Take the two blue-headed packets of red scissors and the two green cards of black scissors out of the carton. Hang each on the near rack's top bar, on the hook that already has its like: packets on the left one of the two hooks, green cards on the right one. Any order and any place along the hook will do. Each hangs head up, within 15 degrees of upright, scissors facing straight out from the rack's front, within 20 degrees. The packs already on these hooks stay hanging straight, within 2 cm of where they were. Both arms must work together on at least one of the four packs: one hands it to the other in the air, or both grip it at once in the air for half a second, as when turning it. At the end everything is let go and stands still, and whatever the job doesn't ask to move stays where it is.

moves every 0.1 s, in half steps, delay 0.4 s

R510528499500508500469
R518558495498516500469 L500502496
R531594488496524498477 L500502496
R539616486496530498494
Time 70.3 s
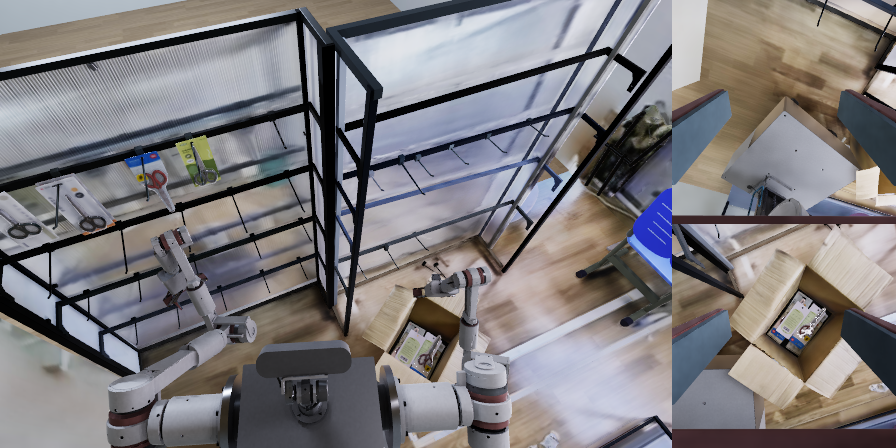C555 R583812386498596528600501503079e609809323 L383795373499600495572504569078e413788345

R541626480494530500500
R541624482494530500500
R541624482494532500500
R539624482496532500500
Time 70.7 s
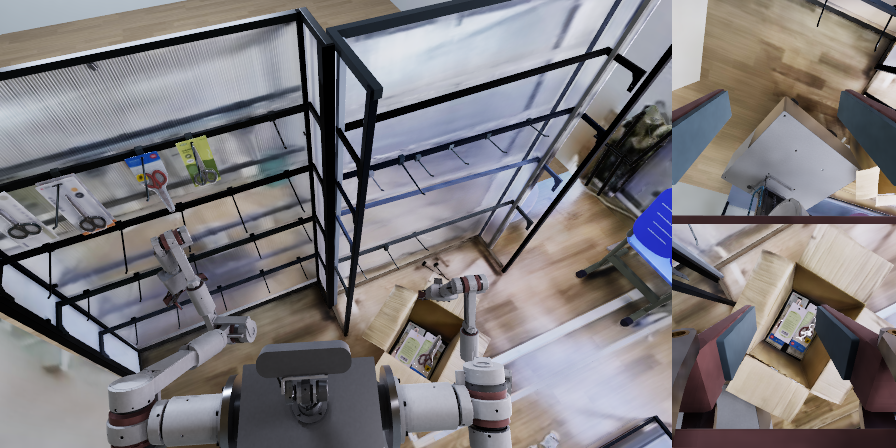C555 R588825387502596529599501488046e609813312 L383795373499600495572504569078e413788345

R539626482496532500500
R537624482494530500500e487504451
R531624484496524500500e488504461
R527624483496520500500
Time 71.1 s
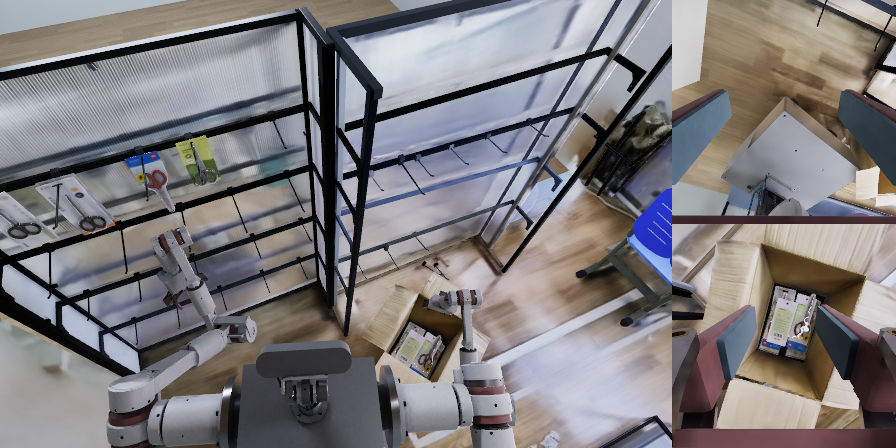C555 R598851386509596526594500465046e608817293 L383795373499600495572504569078e413788345

R519626481496516500500
R515626485498510500500
R509628482
R507628482
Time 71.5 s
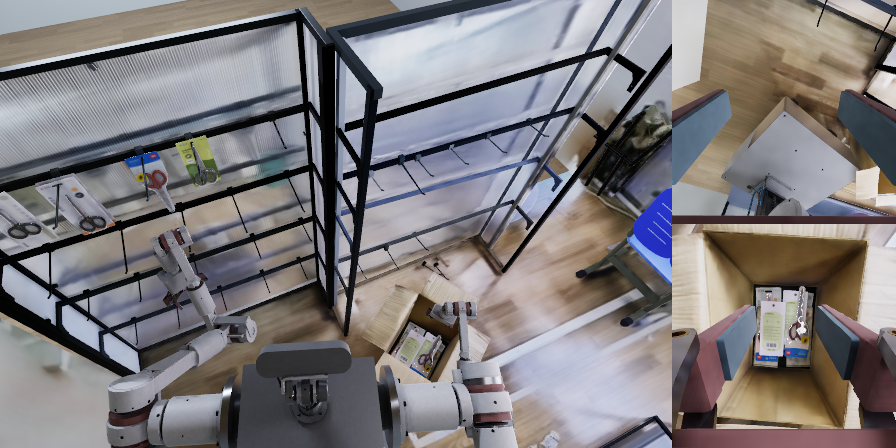C555 R607877385515596522584500445046e605818283 L383795373499600495572504569078e413788345

R505626484
R507624484
R509616486
R509610488
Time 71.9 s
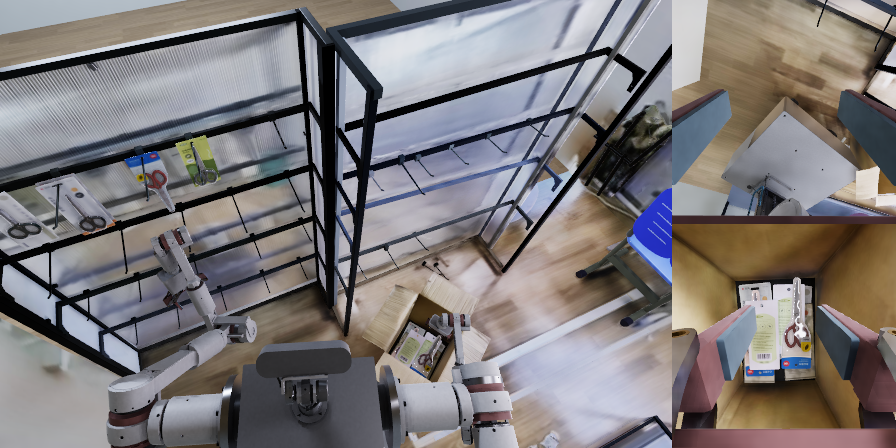C555 R611903384517596521580499440046e602819279 L383795373499600495572504569078e413788345

R511606491
R513602491
R512592493
R510582493
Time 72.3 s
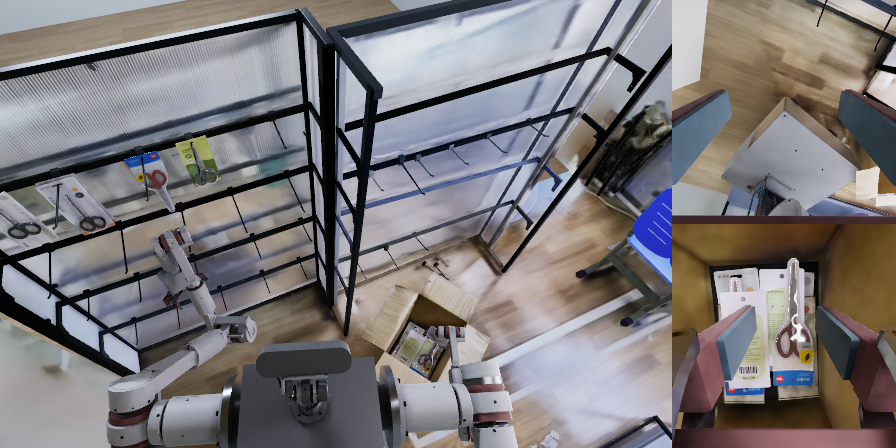C555 R614929381517596520580499440046e600819283 L383795373499600495572504569078e413788345

R506560494
R504542494
R500520498
R496506496
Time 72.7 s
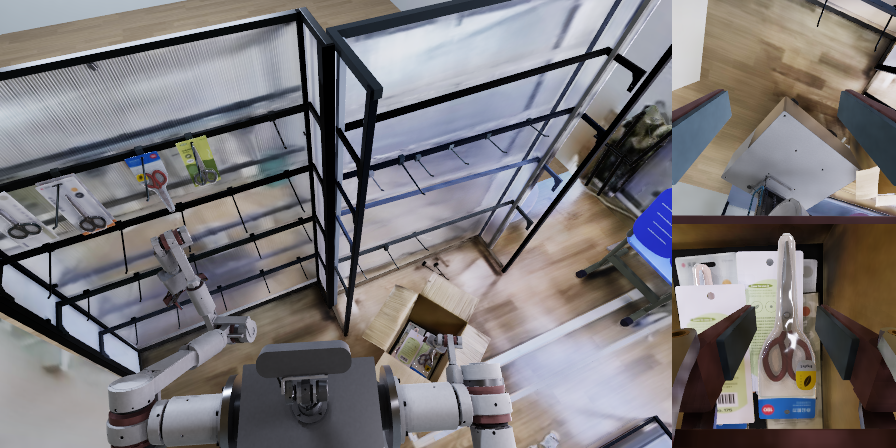C555 R617948380517596520580498440046e599819291 L383795373499600495572504569078e413788345

R496500496
R498500496
R498502496
R496502496
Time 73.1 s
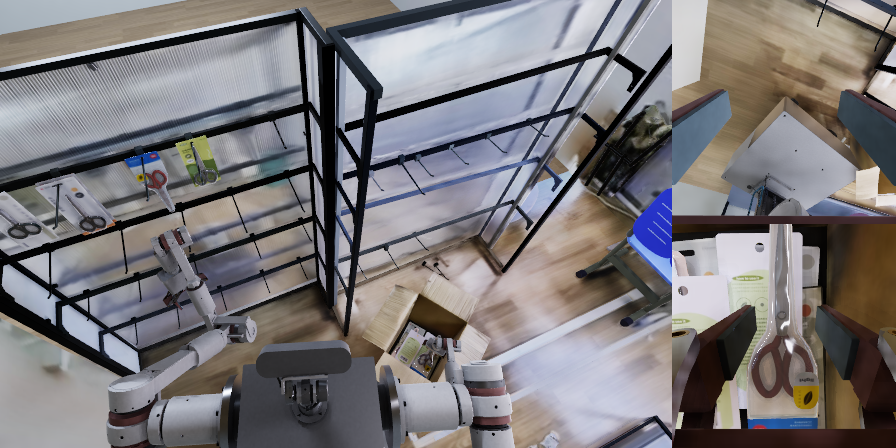C555 R618957379517597520580498440046e599818300 L383795373499600495572504569078e413788345

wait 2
R498516498496502506500
R496530498493502512500
R496528502496500508500
R500526502498500504500
R500518502
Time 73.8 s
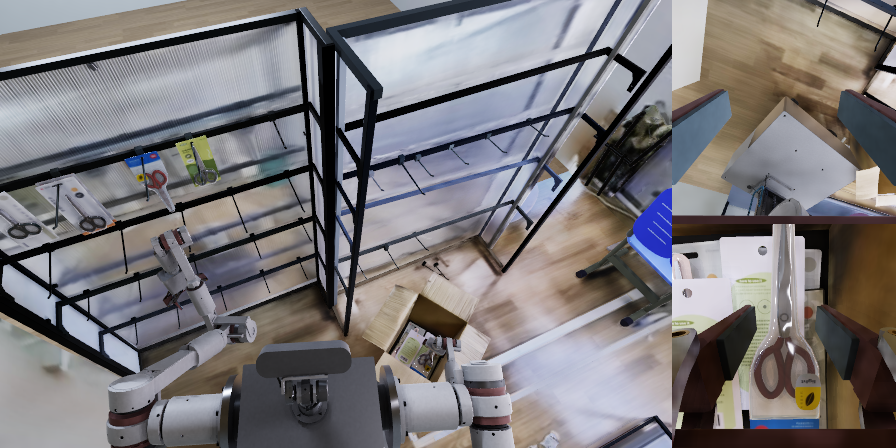C555 R618958379516597519580499440046e599818301 L383795373499600495572504569078e413788345

R500510502
R500506500
hold
hold
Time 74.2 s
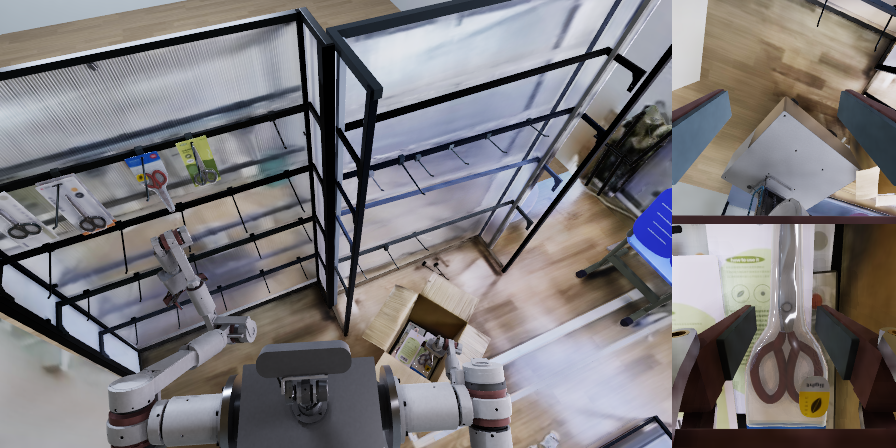C555 R617964378511598516580501440046e599816310 L383795373499600495572504569078e413788345

hold
hold
R502500502500500500460
R504498504500500500460
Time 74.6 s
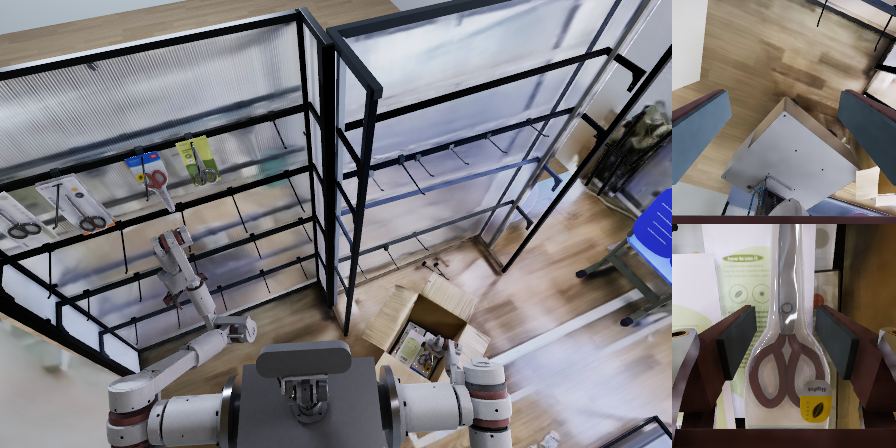C555 R617965378511598516580501440046e599815313 L383795373499600495572504569078e413788345

R504498504500500500462
R504500504500500500462
R502500504500500500462
hold
hold
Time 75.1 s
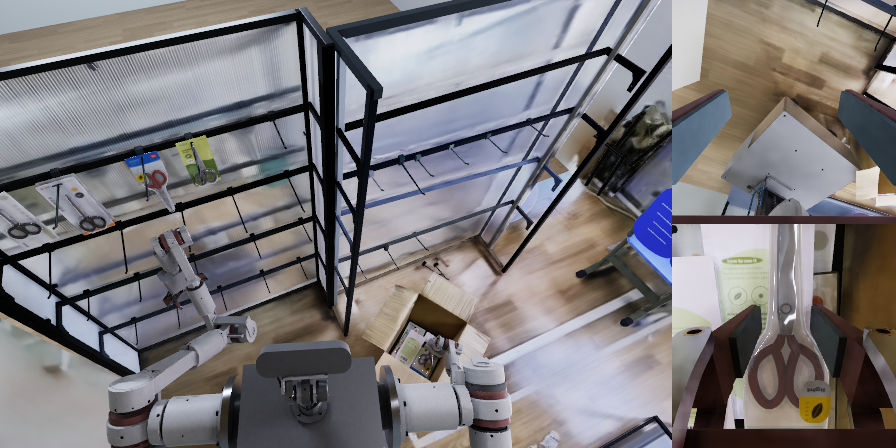C555 R617965379511598516580501440038e599815314 L383795373499600495572504569078e413788345

hold
R498494498 L516514509504508496468
R498486496 L531526518506516492468
R494456494 L553540527509524488476
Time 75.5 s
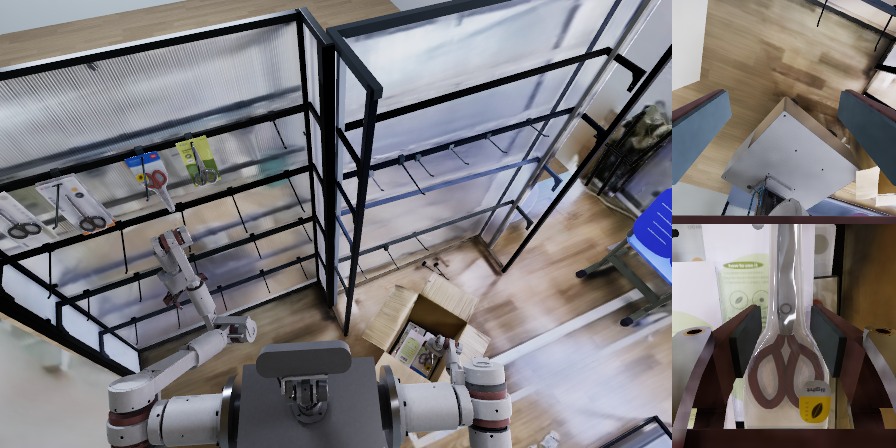C555 R617965379511598516580501440038e599815314 L383795373499600495572504569078e414788345

R490428491 L564550534513532487495
R488398495 L570554534513534485500
R486380495 L570554534511534485500e516532457
R486372499 L570554532511534485500e500536456
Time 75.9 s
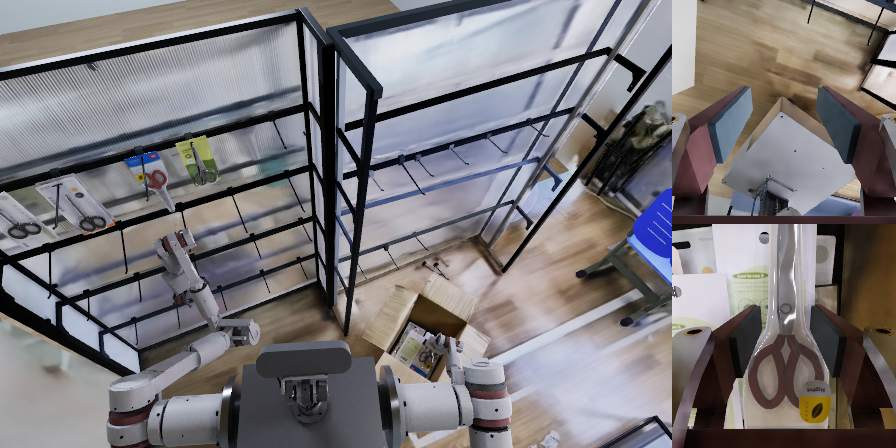C555 R618963381511598517580502440038e600815312 L386797375501600497576501565051e416789343

R488372499 L566556532513532485500
R488372501 L569556528515532485500
R490370501 L573556522515534487500e489542447
R490370503 L575556514517534487500e473550438
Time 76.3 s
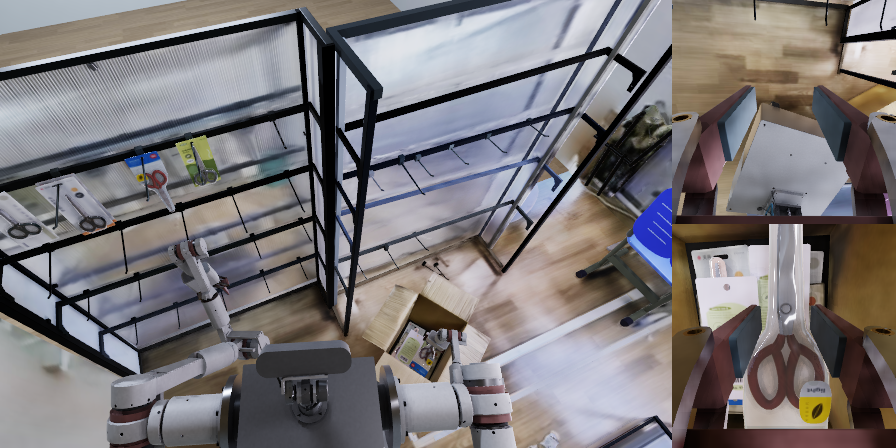C555 R614939379510598516580501440038e601819289 L402809384514599506590484540045e424795334

R488370503 L570558510519534489500
R486370503 L574558504521534489500
R488372503 L574558498523532489500e466548422
R468388502502480498490 L576556496523532489500e448548419
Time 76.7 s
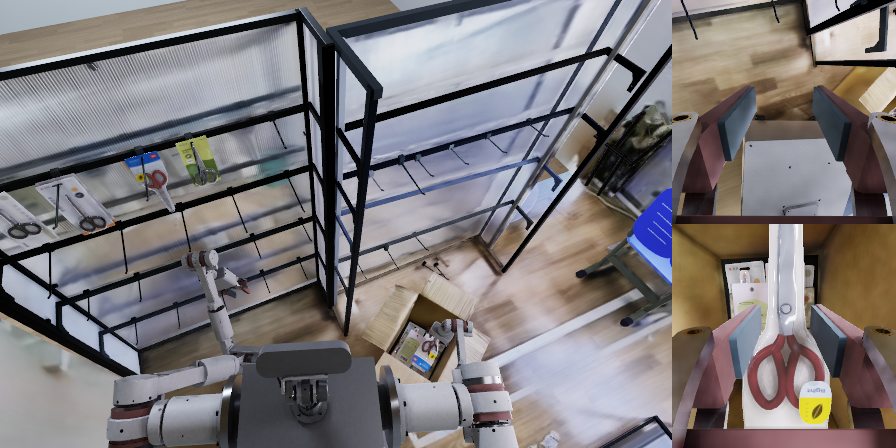C555 R611911379511598516580501440038e604818280 L418820390527595513595471514045e425802324

R446402501504460496490 L573560492522534493500
R430434496504448494490 L575554490525532491500
R424462496506442494490 L575552484527532491500e440532425
R422472492504440494490 L571546476528532494500e422530423
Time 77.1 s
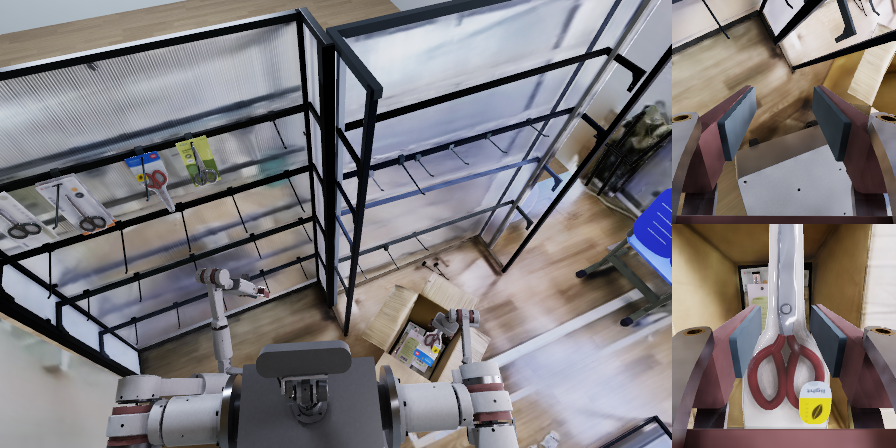C555 R608885378510598516582501442038e607817279 L434832393539589521592463484045e420811309

R424472492504438494490 L566544468528532496500
R422472492504438494490 L568534464530530494500
R422470492504440494490 L566528460530528494500e450512423
R422470494504440494490 L563526455530526496500e442508427
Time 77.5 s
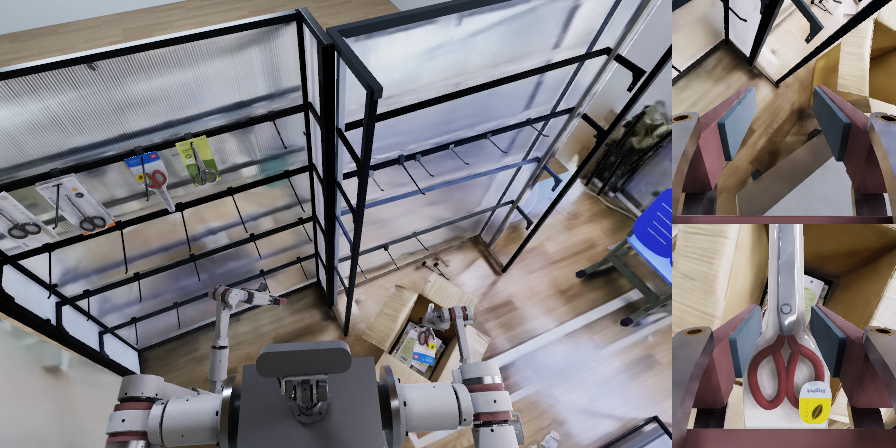C555 R595872378507597522596499473038e611816279 L449840393550582527583463459045e412818295

R424472494504438494490 L561526453532528496500
R422474494506438492490 L561518451534526496500
R424476496511440491490 L557512453534524496500
R424478494513442491490 L553504449534524498500
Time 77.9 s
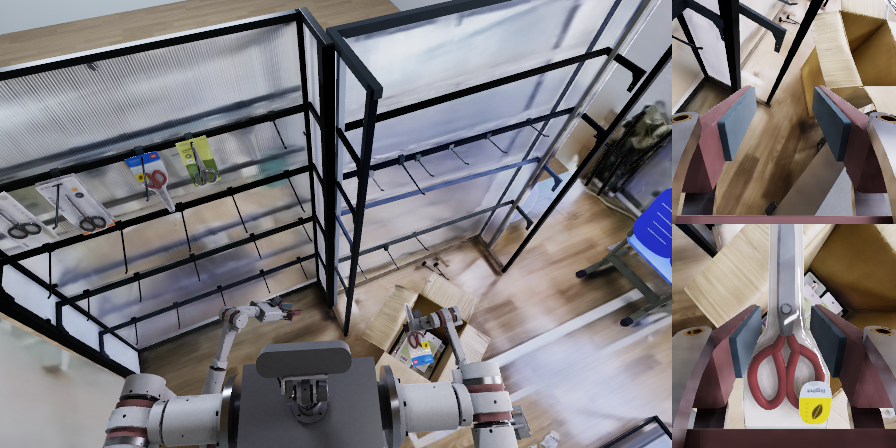C555 R576866376499596527597495525038e616815281 L465848386561571535568475431045e401821278

R424482494513442489490 L549496449536522498500
R424484494515442487490 L545486444536520498500
R424484494517442489490 L539480444538518500500
R424484494517440489490 L537476444538518498500
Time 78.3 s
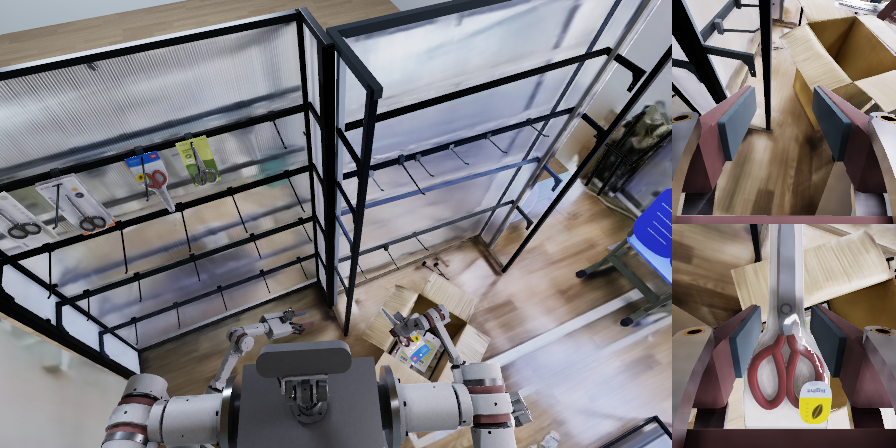C555 R561861374492595529579488561038e618814286 L476849378569560540555492417045e394822265

R426484494515442487490 L537476442538518498500e438486470
R426484494515442487490 L541480448538516500500
R422484494517442489490 L547484453538518500500
R430486494515448489490 L547506483522512499500e476502527
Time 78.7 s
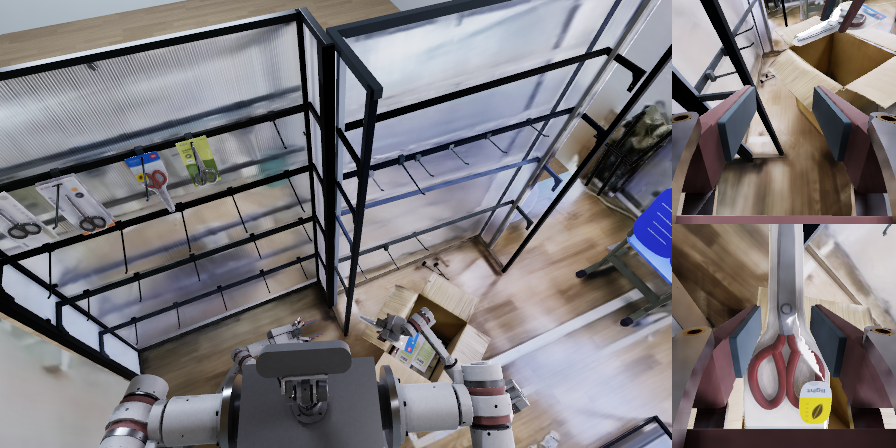C555 R543857372485592535538472588038e619814294 L487845367577545545540521411045e386819253

R436486494513452491490 L541530512506504500500
R452488497510464493490 L529524524
R470492500508476494490 L519516517
R484496499504488498490e490504501 L510506509
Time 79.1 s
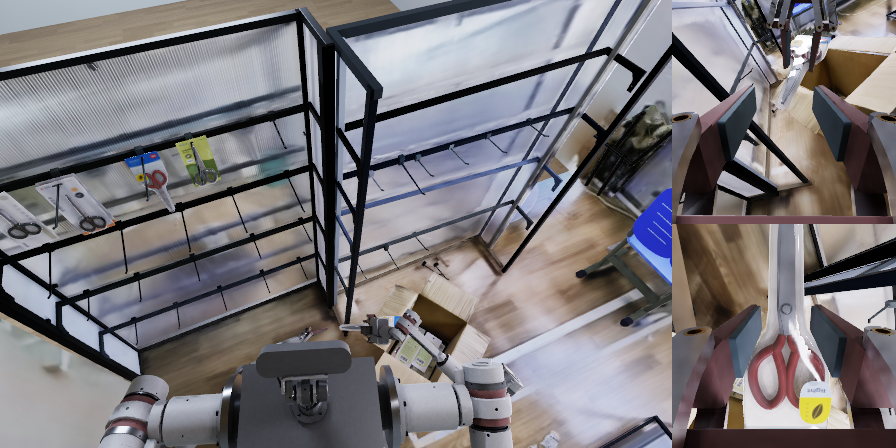C555 R528854371478590538495460592038e618813303 L496841358583532546530544416045e376817250

R496500502e492504494
hold
hold
hold
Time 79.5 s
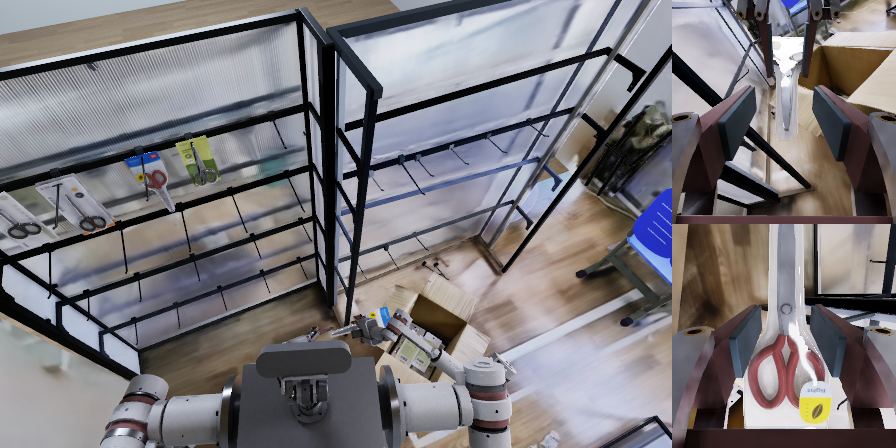C555 R519852370474589538472455585038e616812310 L501846361583532546529546416045e378819255

L520508509
L539516518
L537518520
L529520520
L519516515
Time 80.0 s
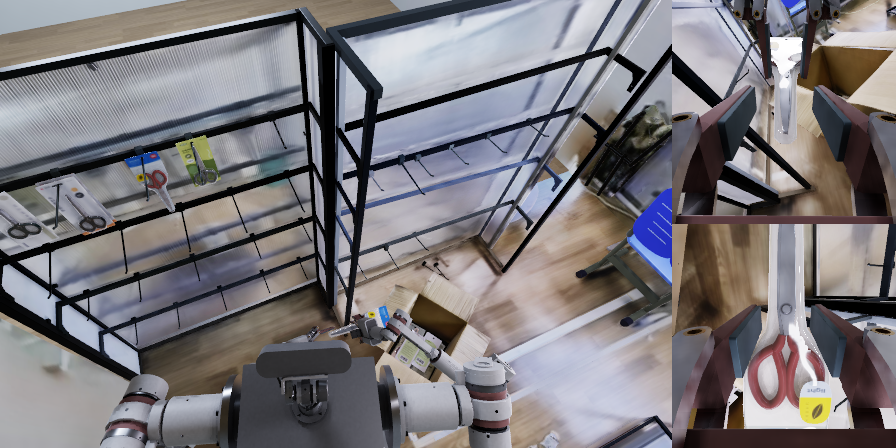C555 R518851370473588538471455584038e615813310 L502846361583532546529546416045e379819256

L509510511
L504504504
hold
hold
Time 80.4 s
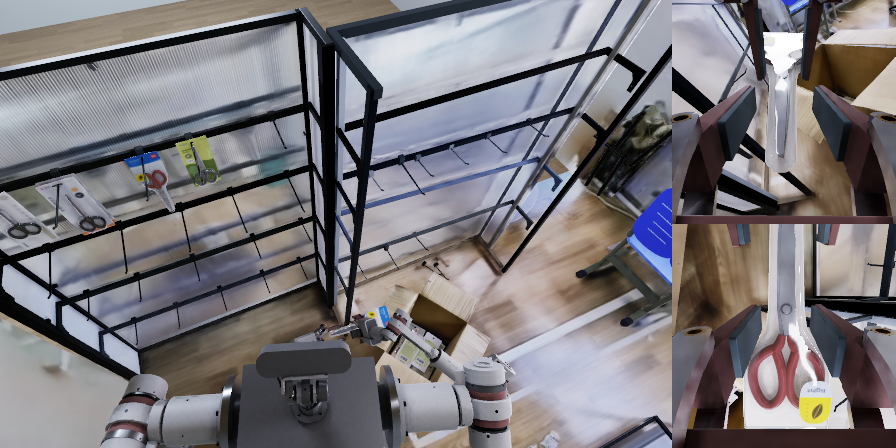C555 R518851370473588538471455584038e615813310 L508850365583532546529546416045e384821260

hold
hold
L500500500500500502460
L498500502500500502460
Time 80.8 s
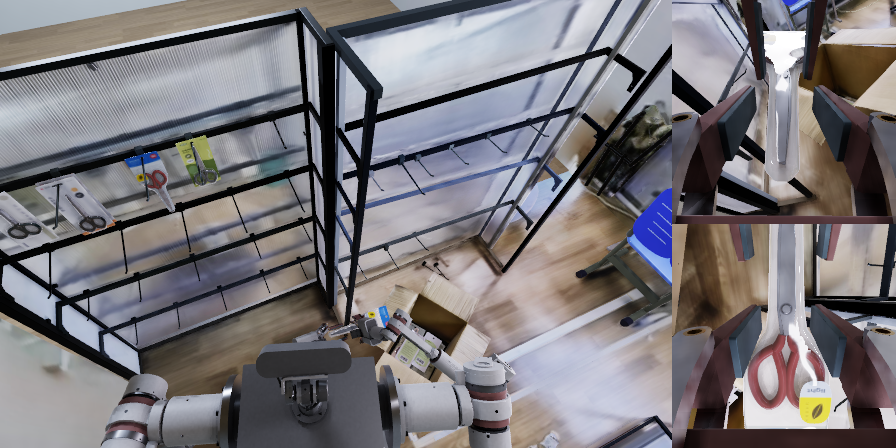C555 R518851370473588538471455584038e615813310 L509851366583532546529546416045e385821262

L498500502500500500466
L498500500500500500474
L498500500500500500474
L500500500500500500474
hold
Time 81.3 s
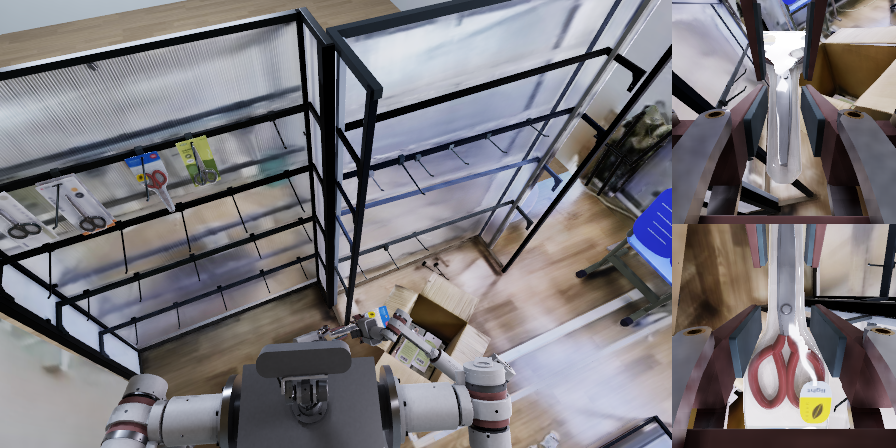C555 R518852370473588538471455584038e615813310 L510851366583532546529546416026e386821261

hold
hold
R506482492500500500514
R511464485498500500510
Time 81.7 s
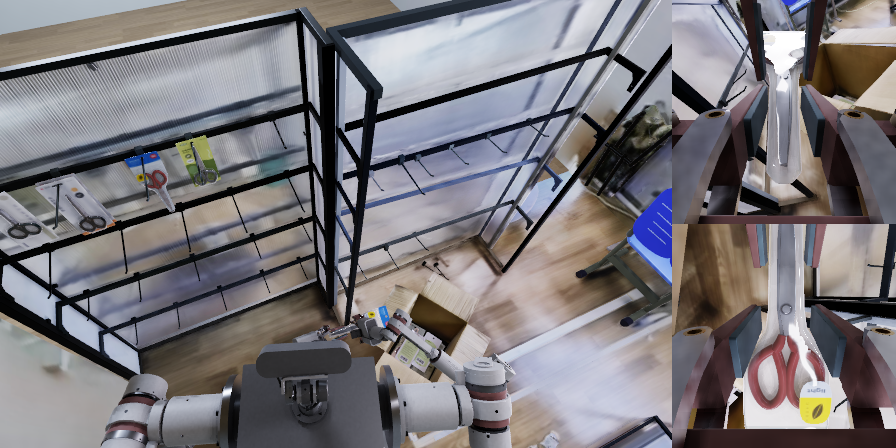C555 R518851370473588538471455584038e616812310 L510851366583532546529546416026e386821261

R537450486500500500509
R563446490
R598468506500504500500 L471500488
R619490519500506502500 L441502479
R617514517496526504500e581470418 L406506467
R602530508492546508500e545486408 L384506457
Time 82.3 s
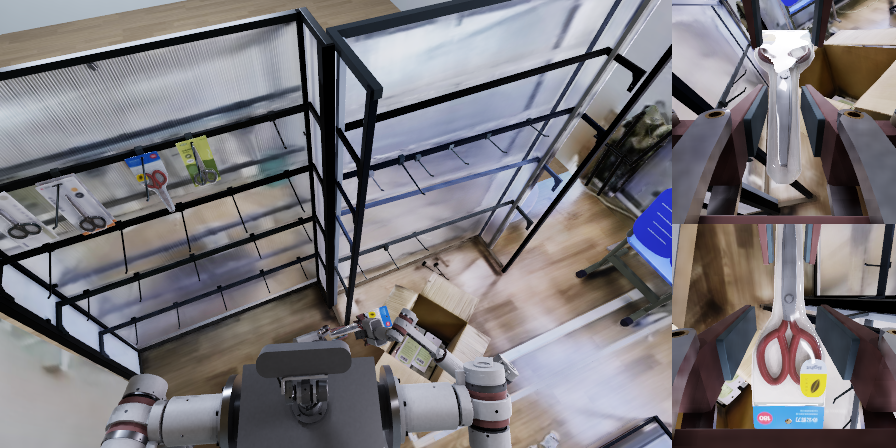C555 R522845367473589537471456585047e617812310 L510851366583532546529546416026e386821262

R570538496489554513500 L374506455
R554540495489556513500 L372504455502500500490e342430501
R542542492489556513500 L381472473515490491490e360424492
R540542492489556513500 L393442488525482481490
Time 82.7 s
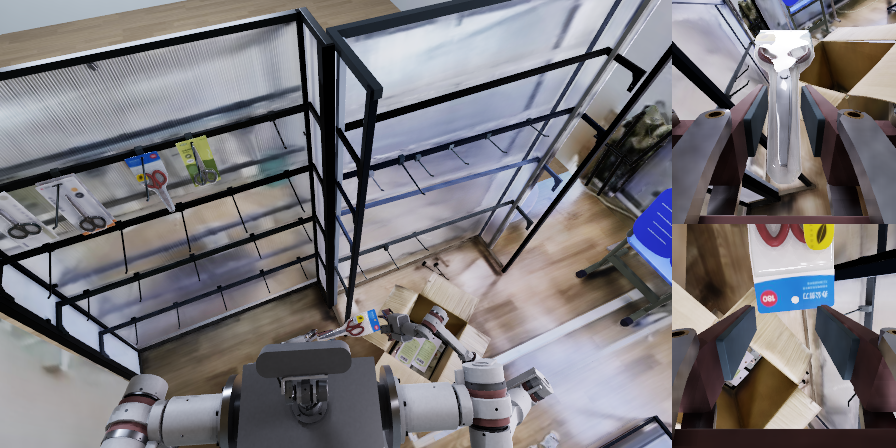C555 R544841371475588540480455587047e635805301 L498851362583531546529546416026e373819259

R540540492489556513500 L418416501534476474490
R542540494489556513500 L433402516538470470490
R540542494489556513500e461516446 L441396525538468468490
R540542494489556515500e457518449 L443396525540470468490e525512479
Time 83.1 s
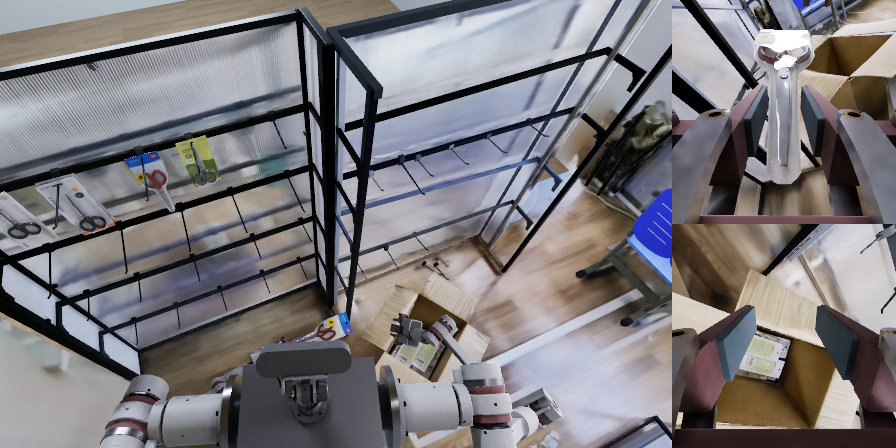C555 R557851370483589542527463589047e635806284 L469846356581522554537551422026e342805256

R539540492489556515500 L442392527540468466490e543524484
R542540492489556513500 L442394527540468466490
R540540494489556513500 L442392529540468466490
R540540494489556515500 L442392531540468468490
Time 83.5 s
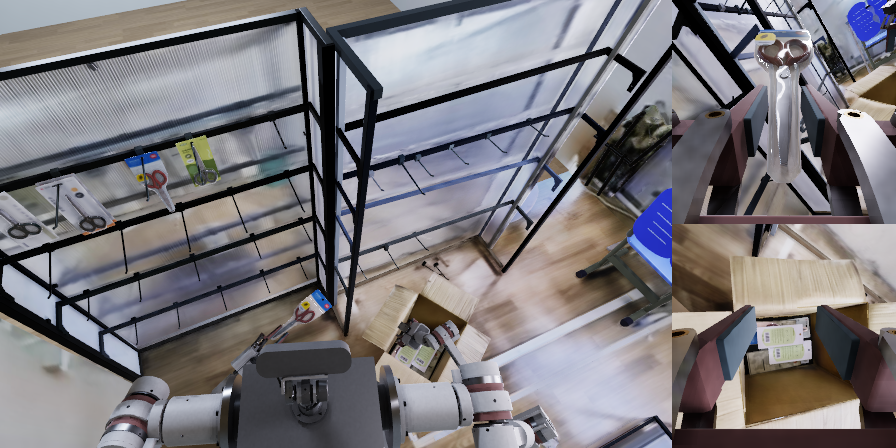C555 R566859369491591540566475571047e629808274 L454823360568486571565557450026e338801249

R540540494489556515500 L442390531542468468490e602550508
R542542494489558513500 L442388531542468466490e613550518
R540540496489556513500 L440390529542466464490
R538540494489556515500 L442388529542466466490
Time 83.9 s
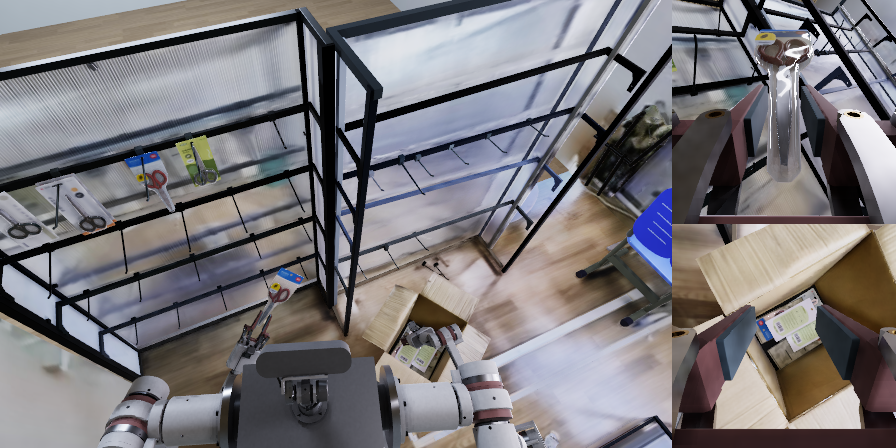C555 R575867368498593536592488538047e621811266 L441800365542448575587548484026e351807248

R540540496489558515500 L444386533538472470490
R540540494489556513500 L444384535534474472490
R536536496491552514500 L448382537523482479490e575514554
R532532498491548512500 L452382541515490489490e556508541
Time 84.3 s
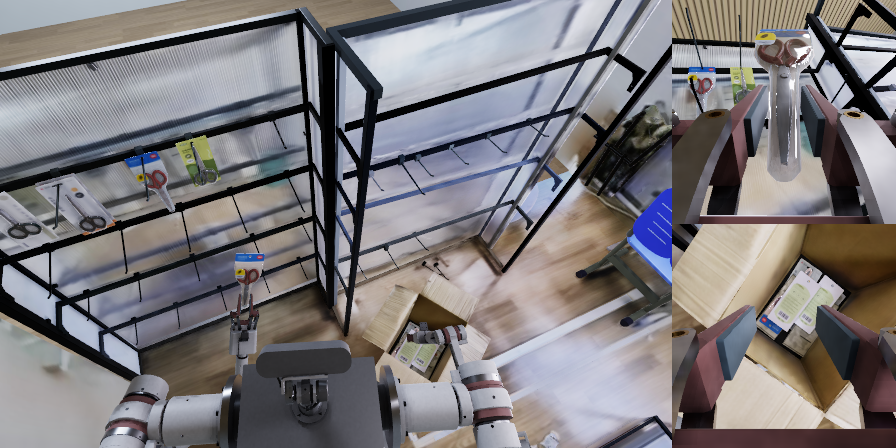C555 R584876368501596529600500497047e612814263 L428776371508420560595524519026e372817254

R524524497494534508500 L452394537508494494490
R514516499496522506500 L460402536
R506508498498510504500 L472428526
L479448517e515500513
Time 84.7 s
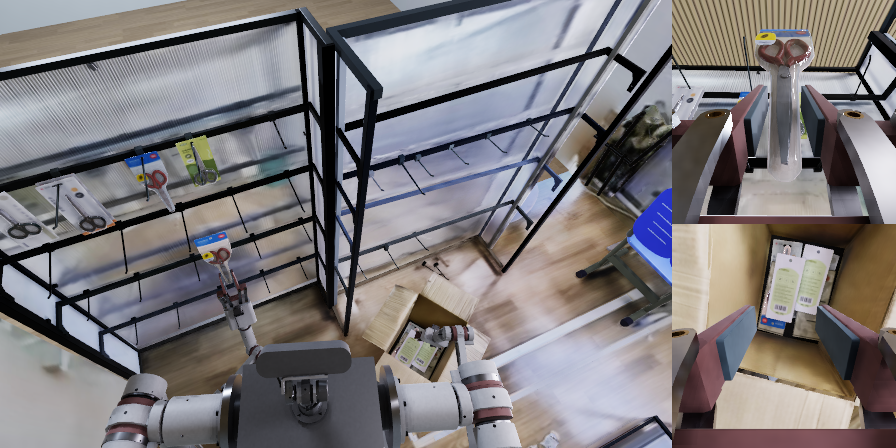C555 R592883366501598522592508461047e604816263 L419755378486411543593503536026e387821267

L490476507e516500503
L496492500
hold
hold
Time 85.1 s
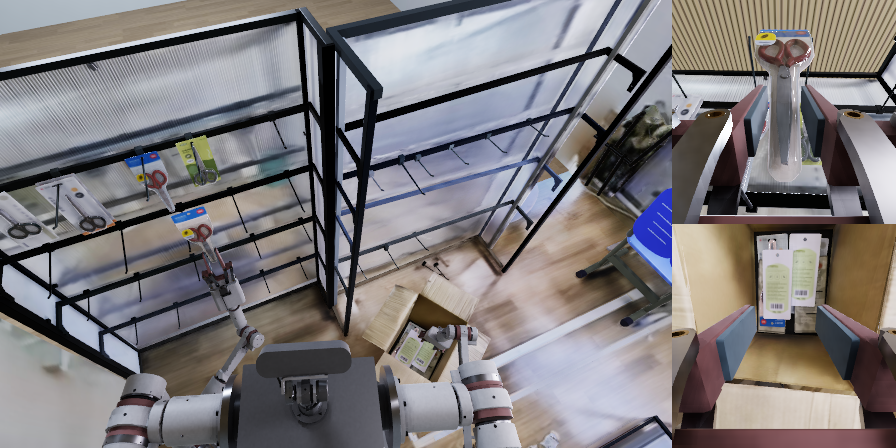C555 R596887365500598517583509445047e600817264 L410735385483410539593499537026e390822274

L476500497498498500490
L450498493
L430498490496498500490
L422496490494498500490e476496461
L438496491e490496467
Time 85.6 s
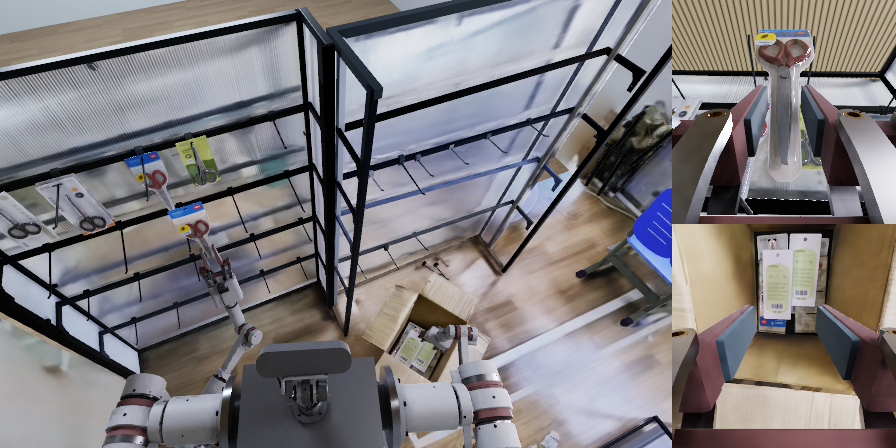C555 R596887365500598518583510445047e600817264 L409732386483410540592499538026e391822273

L456498494
L480500497
L494500500
hold
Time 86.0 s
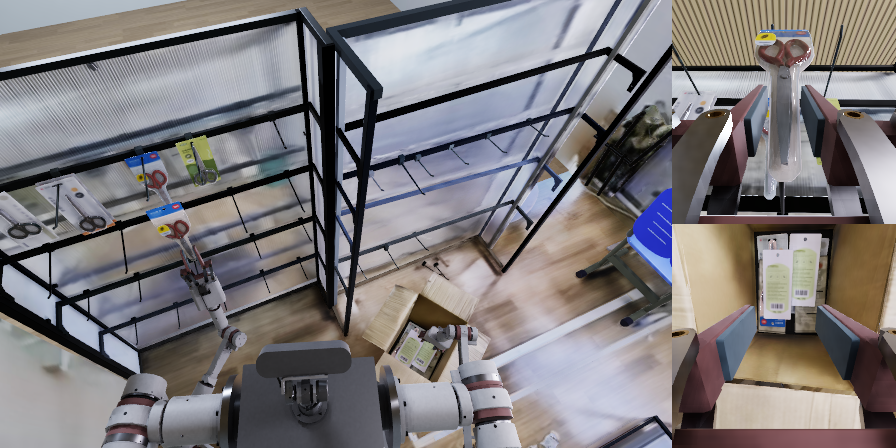C555 R596887365500598518583510445047e600817264 L396731385482411542592500539026e386821268

hold
L502482494
L507464488504500502490
L502454492506500502490
